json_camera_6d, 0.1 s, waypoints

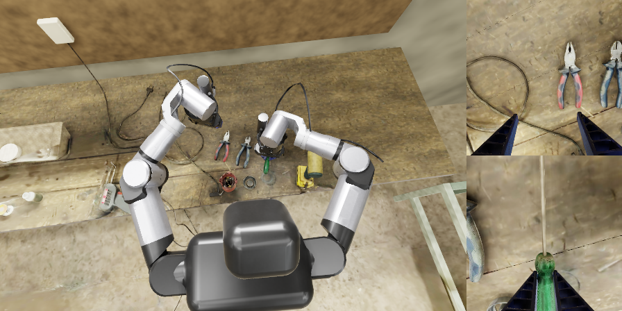R 157 13 1071, 3 31 95, 99 13 -7, 18. L -100 -126 966, 7 9 99, 97 24 -9, 62. Camera 1083, -1 -33 -95
{"right": {"position": [0.157, 0.013, 1.071], "rotation": [0.148, -0.940, 0.306, 0.989, 0.132, -0.073], "gripper": 0.018}, "left": {"position": [-0.100, -0.126, 0.966], "rotation": [0.245, -0.967, 0.074, 0.967, 0.238, -0.094], "gripper": 0.062}}

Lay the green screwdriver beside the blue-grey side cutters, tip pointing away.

{"right": {"position": [0.147, 0.034, 1.101], "rotation": [0.258, -0.914, 0.312, 0.966, 0.238, -0.101], "gripper": 0.000}, "left": {"position": [-0.101, -0.126, 0.965], "rotation": [0.252, -0.965, 0.076, 0.965, 0.245, -0.097], "gripper": 0.063}}
